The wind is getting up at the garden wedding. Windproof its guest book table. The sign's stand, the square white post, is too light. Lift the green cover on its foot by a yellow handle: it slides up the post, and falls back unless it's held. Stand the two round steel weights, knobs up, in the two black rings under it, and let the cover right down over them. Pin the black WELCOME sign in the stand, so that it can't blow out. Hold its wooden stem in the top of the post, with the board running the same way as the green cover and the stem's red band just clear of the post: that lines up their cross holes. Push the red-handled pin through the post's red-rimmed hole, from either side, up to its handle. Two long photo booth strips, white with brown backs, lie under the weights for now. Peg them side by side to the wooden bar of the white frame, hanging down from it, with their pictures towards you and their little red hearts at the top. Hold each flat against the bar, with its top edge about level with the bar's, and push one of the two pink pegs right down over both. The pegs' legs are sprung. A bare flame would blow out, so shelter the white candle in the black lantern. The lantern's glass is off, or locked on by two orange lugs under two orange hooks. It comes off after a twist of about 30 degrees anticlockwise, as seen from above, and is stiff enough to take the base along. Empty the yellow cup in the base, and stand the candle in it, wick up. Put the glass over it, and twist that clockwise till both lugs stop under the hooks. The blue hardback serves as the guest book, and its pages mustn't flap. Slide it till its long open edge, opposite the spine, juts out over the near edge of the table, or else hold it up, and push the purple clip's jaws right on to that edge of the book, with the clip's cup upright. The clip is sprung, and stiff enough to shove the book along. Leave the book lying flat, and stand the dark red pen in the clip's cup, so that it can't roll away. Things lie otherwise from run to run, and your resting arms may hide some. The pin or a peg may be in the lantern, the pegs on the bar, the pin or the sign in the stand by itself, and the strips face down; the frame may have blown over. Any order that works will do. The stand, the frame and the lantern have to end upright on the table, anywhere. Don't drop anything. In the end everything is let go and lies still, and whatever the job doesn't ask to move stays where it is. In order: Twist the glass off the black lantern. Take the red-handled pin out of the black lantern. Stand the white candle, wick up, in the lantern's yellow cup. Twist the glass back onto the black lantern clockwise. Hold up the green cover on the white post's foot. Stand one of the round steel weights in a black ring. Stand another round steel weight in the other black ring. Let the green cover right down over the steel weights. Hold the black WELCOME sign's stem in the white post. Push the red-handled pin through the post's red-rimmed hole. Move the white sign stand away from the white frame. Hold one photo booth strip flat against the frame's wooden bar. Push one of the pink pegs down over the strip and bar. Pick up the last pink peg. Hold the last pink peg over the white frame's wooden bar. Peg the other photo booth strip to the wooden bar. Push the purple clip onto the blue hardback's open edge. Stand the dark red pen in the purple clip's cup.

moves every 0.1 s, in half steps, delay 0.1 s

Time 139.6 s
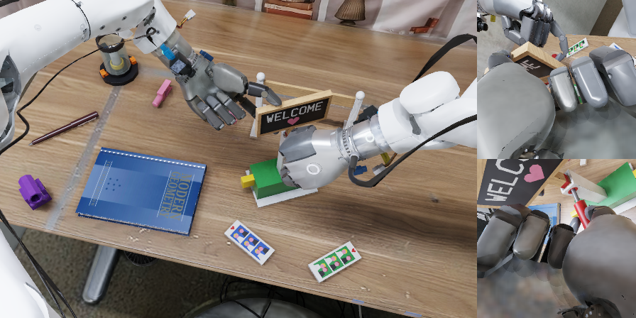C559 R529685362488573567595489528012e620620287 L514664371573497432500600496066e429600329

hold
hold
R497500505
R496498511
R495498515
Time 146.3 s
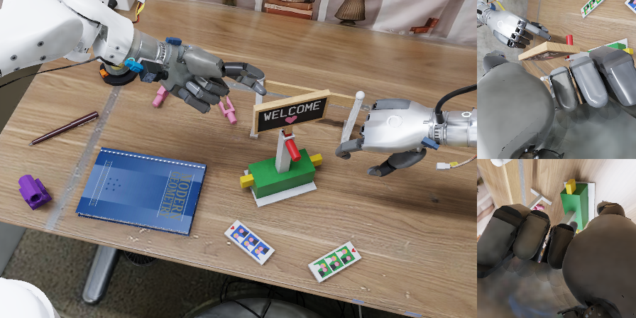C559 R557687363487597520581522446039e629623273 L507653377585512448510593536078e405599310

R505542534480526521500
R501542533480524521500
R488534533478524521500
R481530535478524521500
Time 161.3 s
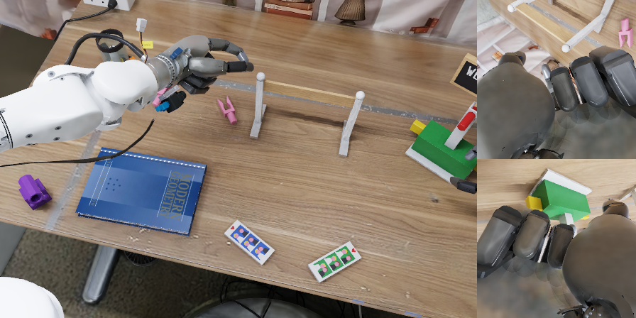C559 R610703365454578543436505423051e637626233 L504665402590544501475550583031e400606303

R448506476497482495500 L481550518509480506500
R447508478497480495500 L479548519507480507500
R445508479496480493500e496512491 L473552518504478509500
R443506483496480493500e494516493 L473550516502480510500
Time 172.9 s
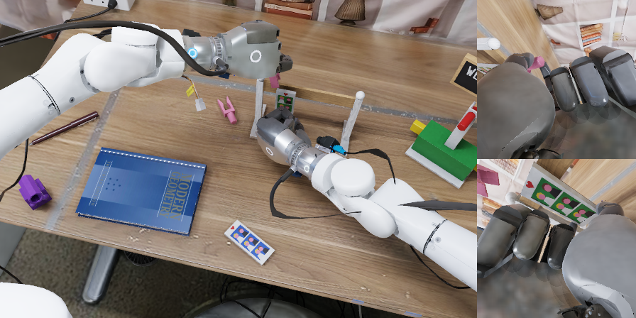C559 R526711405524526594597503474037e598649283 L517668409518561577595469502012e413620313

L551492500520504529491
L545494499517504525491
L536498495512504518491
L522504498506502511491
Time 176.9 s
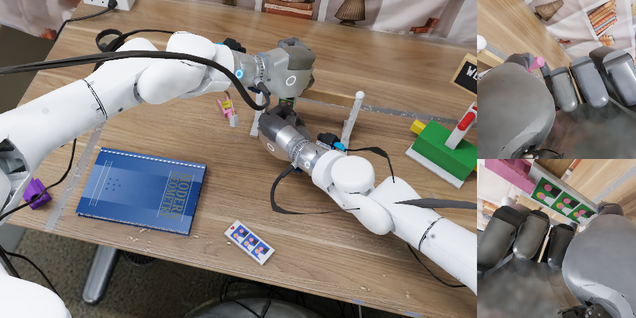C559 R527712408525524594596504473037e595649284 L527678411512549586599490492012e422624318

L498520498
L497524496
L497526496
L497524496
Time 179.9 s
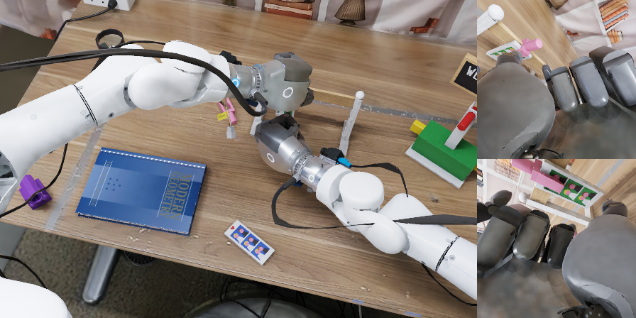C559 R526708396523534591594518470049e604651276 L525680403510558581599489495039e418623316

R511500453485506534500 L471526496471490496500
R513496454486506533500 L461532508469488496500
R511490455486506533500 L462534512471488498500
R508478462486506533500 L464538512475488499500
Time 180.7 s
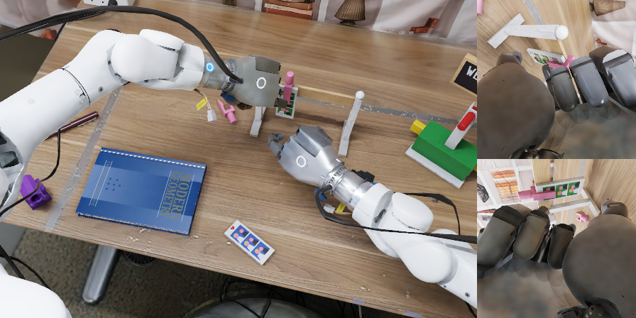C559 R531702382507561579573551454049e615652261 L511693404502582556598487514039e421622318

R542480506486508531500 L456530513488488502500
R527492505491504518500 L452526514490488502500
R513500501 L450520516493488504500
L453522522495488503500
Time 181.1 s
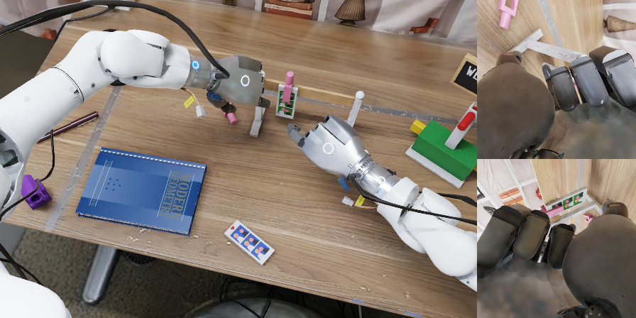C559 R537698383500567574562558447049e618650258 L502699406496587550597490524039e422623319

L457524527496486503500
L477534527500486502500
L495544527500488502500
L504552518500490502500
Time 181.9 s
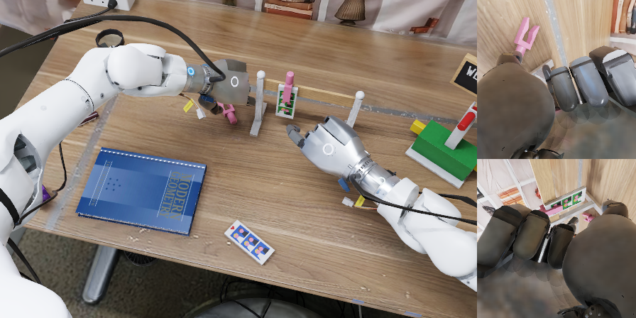C559 R537699382499567574562558447049e618650258 L496711415487586548592493538039e427627320

L499520504
L498520502
L498518502
L499518504
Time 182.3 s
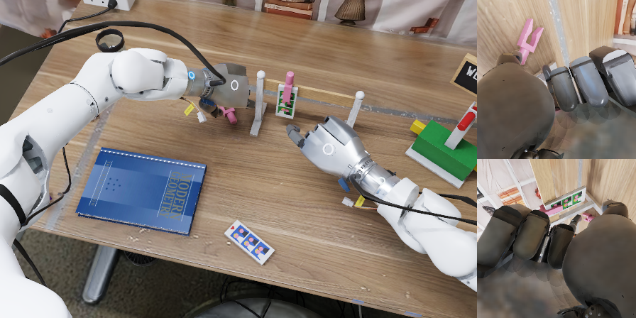C559 R537699382499567574562558447049e618650258 L496714416487586548592493538039e429628320

L499518504
L501514504
L501506504
hold
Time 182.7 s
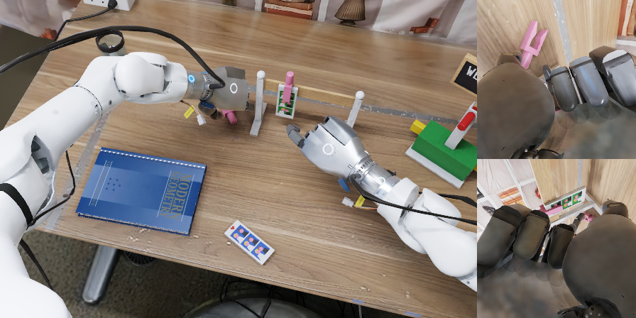C559 R537699382499567574562558447049e618650258 L495717417486587548592493538039e431629321

hold
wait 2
L500506502
L499512506
L499514506
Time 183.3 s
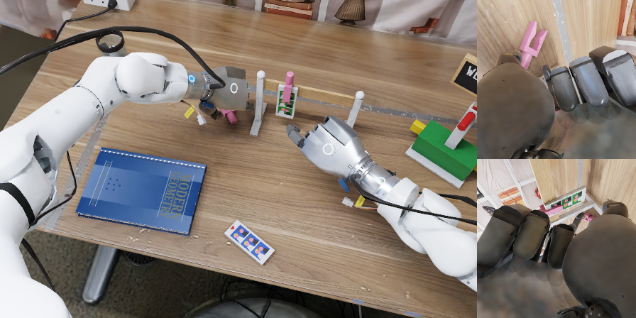C559 R537699382499567574562558447050e618650258 L495718417487587548592493538039e432629321

L499512506500500502500
L500512508
L500512508498500502500
L498514509
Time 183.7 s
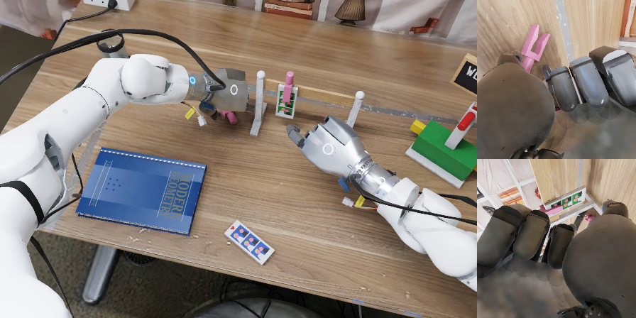C559 R537699382499567574562558447050e618650258 L495721419486586548592494538039e435629322

L499512506
L499514506
L499514506500498502500
L498512509
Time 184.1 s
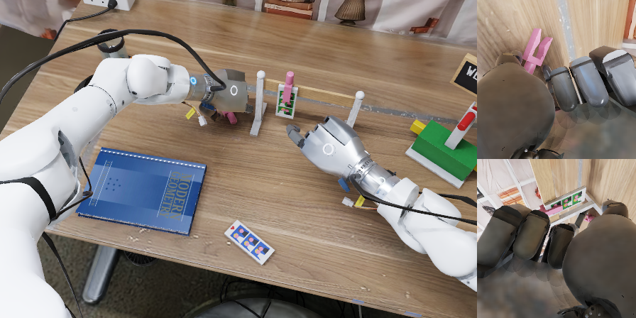C559 R537699382499567574562558447050e618650258 L495723420485586548592495538039e439630323

L499510506
L498506502
hold
hold
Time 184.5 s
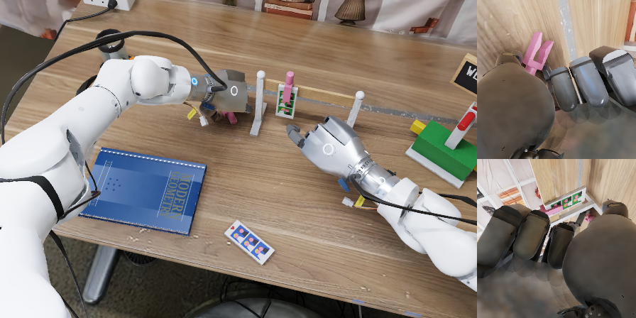C559 R537699382499567574562558447050e618650258 L495724421484586548592495539039e441630324

hold
L500504498498500502460
L500508500498500502460
L502506500500500500481
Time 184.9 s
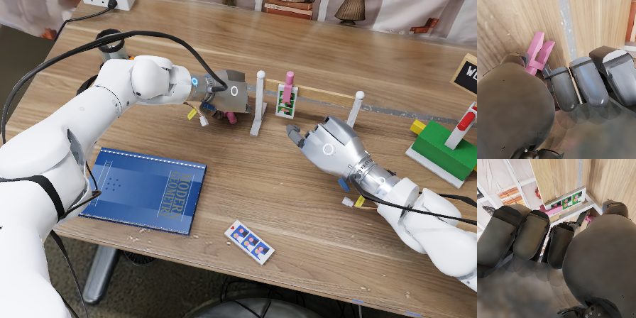C559 R537699382499567574562558447050e618650258 L495725421484586548592496539023e442630324

L500506498500500500481
L497506496498500500481
L497506495
L497506495
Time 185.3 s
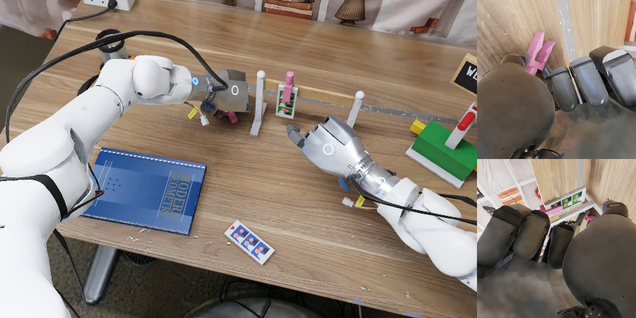C559 R537699382499567574562558447050e618650258 L495725422484586548592495539023e442630324

L497506495
L497504496
L497504496
L497504496
L497504496
R499474494489494496479 L497476496498498498490
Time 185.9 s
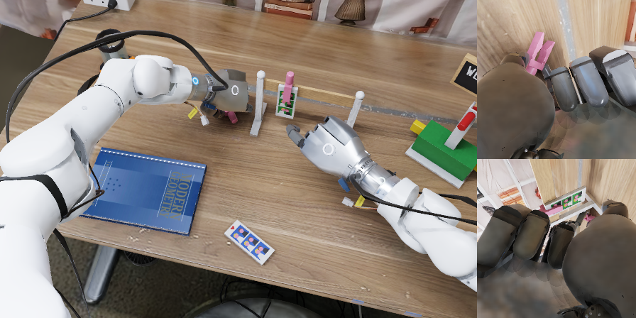C559 R537699382499567574562558447050e618649259 L495725422484586548592495539023e442630324

R499448486476488495479 L497448496497498495490
R500412492476484493493 L494428499496492480490
R501404494478482490500 L488424500492484469490
R502400491479480488500 L476434493489480468490
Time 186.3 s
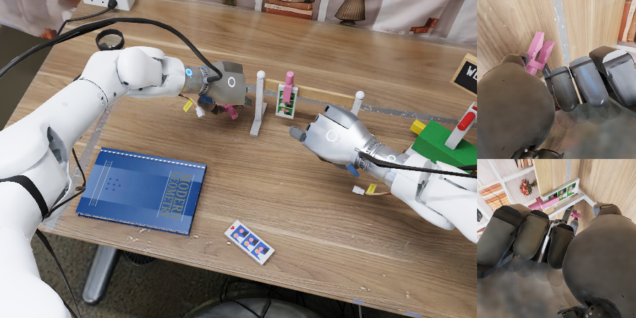C559 R536691378496580560569546443030e623641263 L495716419490590543590490543023e435628323

R506398491479478488500 L473442487487480468490
R514402497486478491500 L480450482490484471490
R519410502492480491500 L486458480493486475490
R518424500494482491500 L494464479494488479490
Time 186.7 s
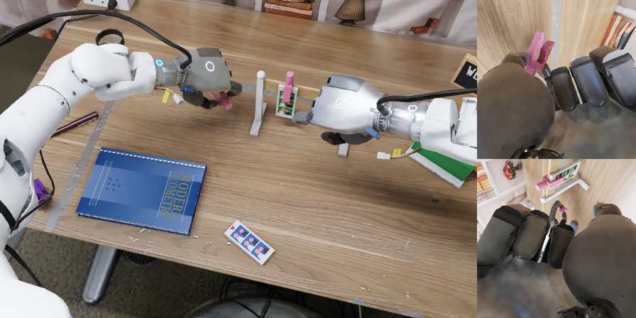C559 R537673374493589546580533450030e626629273 L491706415505594534580476555023e424628317

R497426496500480490500 L494462473491486477490
R480426494506478489500 L499456465490484471490
R463442489510478490500 L498460462490482469490
R459460490512482491500 L497466458488482472490
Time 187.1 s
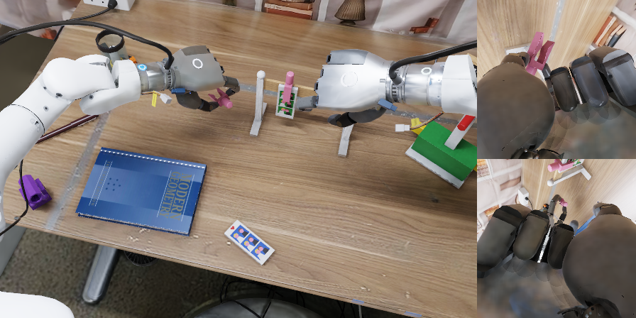C559 R535659372492589545589527462030e626620280 L491698408520594528568466565023e415630309

R454474487516484489500 L501468455488484472490
R450476486518484488500 L503466456490484471490
R448476486524484489500 L507466456488484472490
R450478488528484488500 L511466455488484472490
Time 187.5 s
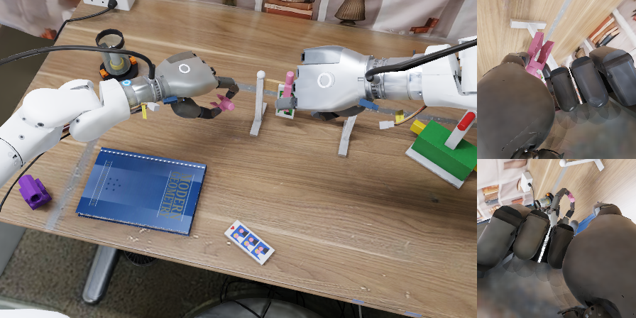C559 R527654369493584554594523476030e623618284 L493691399537590523551460576023e407631298

R453484491530484488500 L514466458488484472490
R457492499532486487500 L518468459488484472490
R472512514519492494500 L523466463490484471490
R484532524506496499500 L525464462488484470490
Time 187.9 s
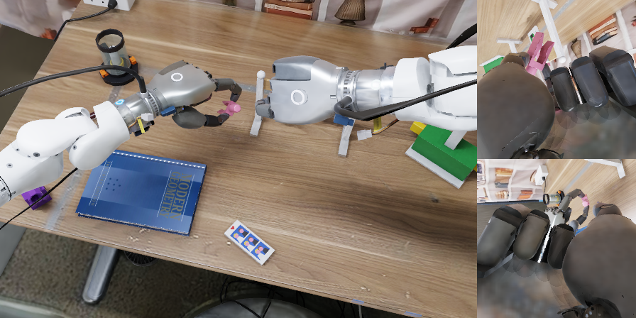C559 R519651369494571570598518489030e622620285 L496684391553582520533458585023e401630290

R498528519 L530464465488484470490
R497512505 L533464471488484472490e493518465
R496500501 L539464473488484472490e501530465
L540462477488482470490
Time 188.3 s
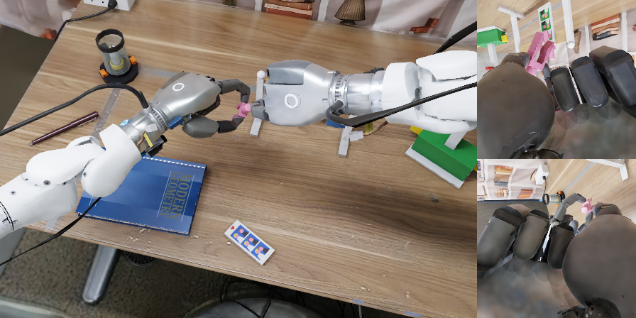C559 R518655372494570571598518490030e620621286 L503677385567572520514462591023e398631284

L526476486494490481490
L522478487494492483490
L523472493494488481490
L527472490494490481490
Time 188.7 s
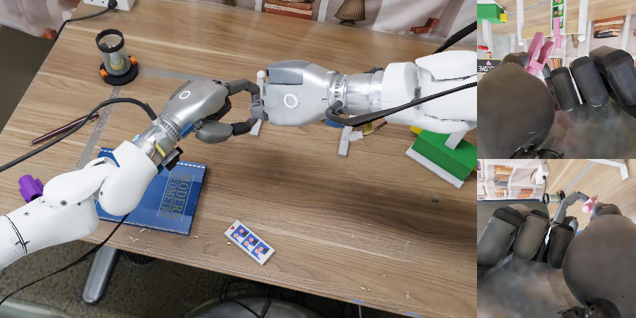C559 R518655372494570571598518490030e620621286 L508673381575562521501466594023e399635280

L515482495498494488490
L510484498498494490490
L510482500496494491490
L512482498496494491490
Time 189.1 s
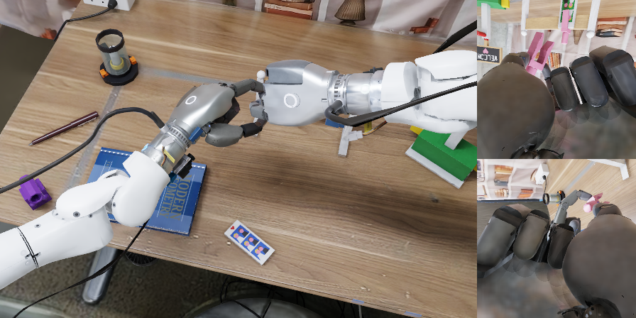C559 R518655372494570571598518490030e620621286 L512670379580556523494470595023e400639278

L510482500498494492490e510520488
L510484500498494492490e510520488
L510484500498494490490
L508484500498494490490
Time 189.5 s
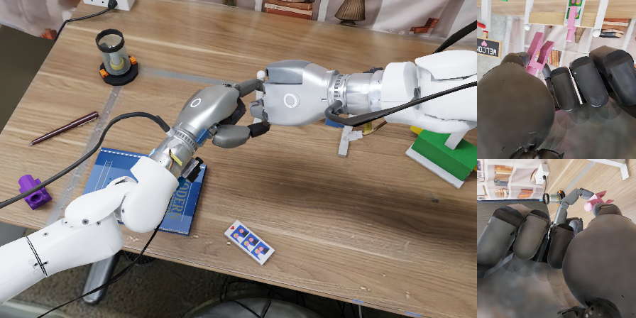C559 R518655372494570571598518490030e620621286 L515668378582552524490473596023e402642276

L504490501499496494490
L500494502
L497496505
L497494505
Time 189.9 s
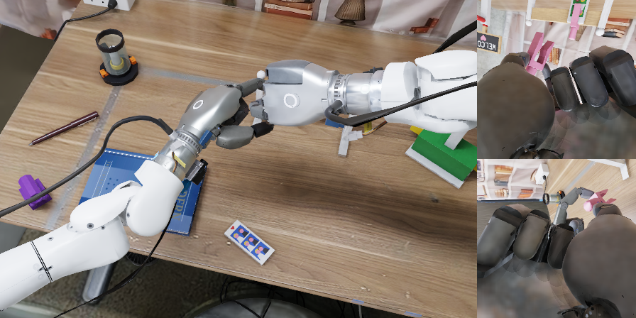C559 R518655372494570571598518490030e620621286 L516667378583550525487474596023e403643275

L497494505
L497494505
L497496505
L499498504
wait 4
R500506502498504502500
R498512502498506502500
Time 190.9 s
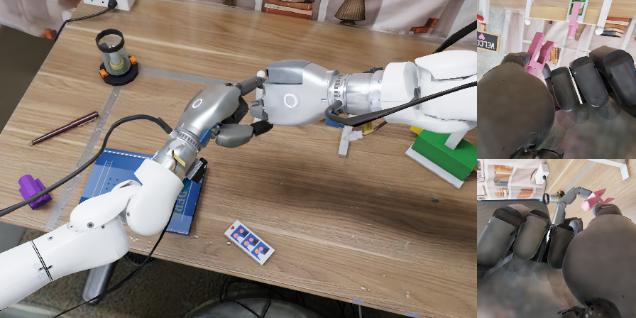C559 R518655372494570571598518490030e620622286 L516666378583550525487474596023e403643275

R500518500498506502500
R498518498500506502500
R500514500
R502514502
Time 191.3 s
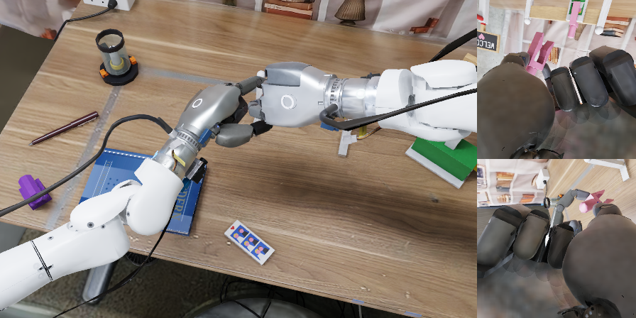C559 R517657373496570571597520486030e620624285 L516666378583550525487474596023e403643275

R502512508
R502514508
R500514508
R500514508
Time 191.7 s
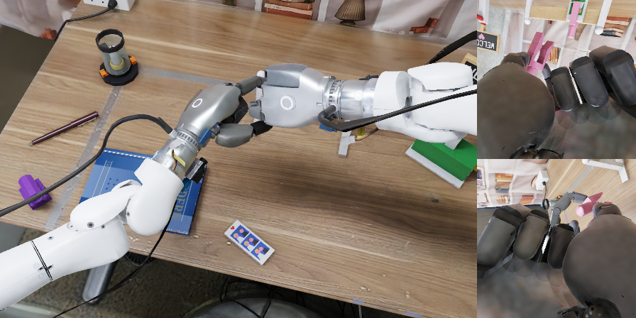C559 R518659375496570572597520486030e619625285 L516666378583550525487474596023e403643275

R498514509
R500514508
R500514508
R499512506
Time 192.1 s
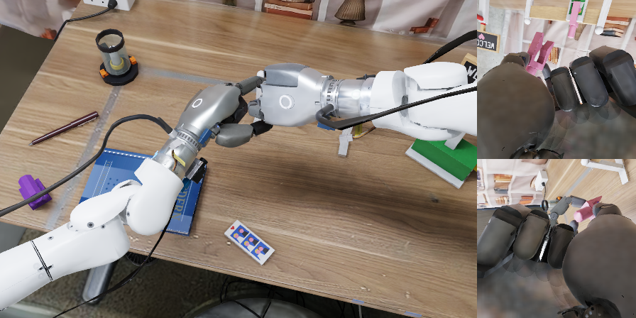C559 R518661377496570572597520486030e618625286 L516666378583550525487474596023e403643275

R498508502
R500504500
hold
hold
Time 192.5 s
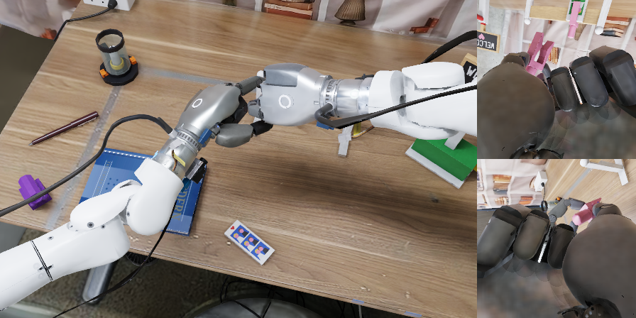C559 R518662378496570572597520485030e618625286 L516666378583550525487474596023e403643275

R500502498498500500470
R500502498498500500470
R500502498500500500489
R500500500500500500489
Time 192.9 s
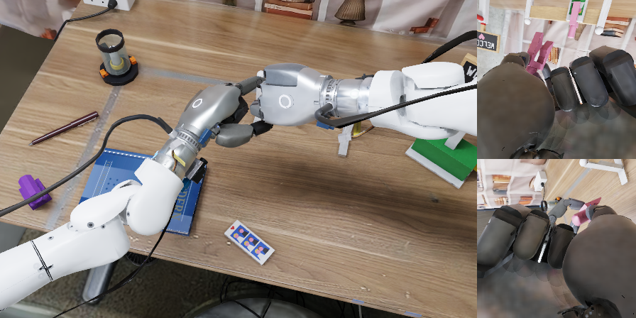C559 R518662378496570571597520485014e618625287 L516666378583550525487474596023e403643275

R500500500500500500489
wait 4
L500498500500500500535
L500498500500500500535
L500498500500500500524
hold
hold
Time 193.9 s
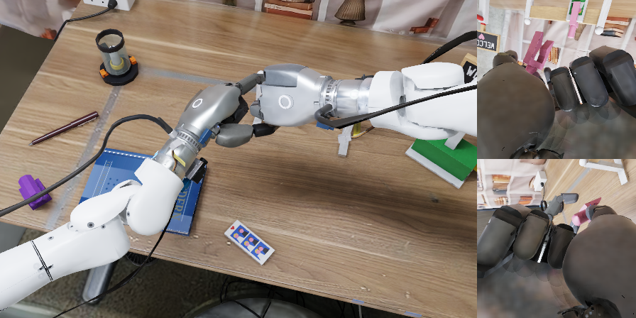C559 R518663377496570571597520485014e618626286 L516666378583550525487474596051e402643275

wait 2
L480490494
L461478488
R517504515496506501490 L453486481507506505500
R535508530492512500490 L455502479512512510500
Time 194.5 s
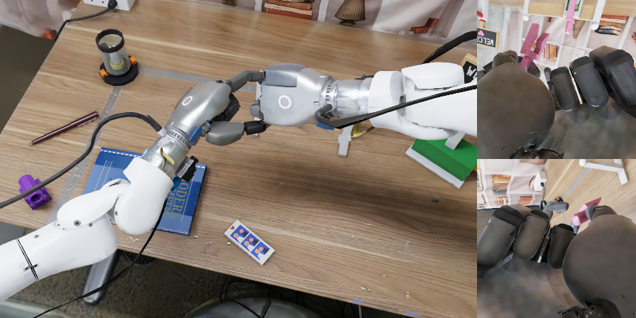C559 R518663378497571571597520485014e618625287 L511663377583549525487473595051e399638274

R545508542489514498490 L461532481511512514500
R543504542490514500490 L468550482511512514500
R544504544492514500490 L476560481509514514500e501510487
R543508542491514498490 L478564480508514517500e504516489
